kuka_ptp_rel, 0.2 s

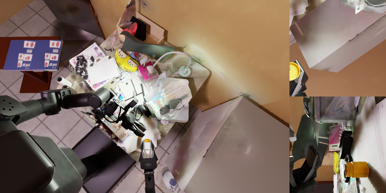R joints 18 -87 41 -121 137 37 5, 306 -196 132, 66 73 -19, -74 67 0, 27. L joints -16 22 -39 -108 77 48 -2, 329 -139 117, 12 -96 -27, -54 -29 79, 41. Camera 323 -159 892, 19 19 -96, 70 -71 0

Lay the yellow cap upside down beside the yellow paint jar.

R: GRIP(0.0)
L: PTP_REL {A1 -0.25, A2 -1.28, A3 1.43, A4 1.69, A5 4.29, A6 1.70, A7 1.81}
L: GRIP(42.0)
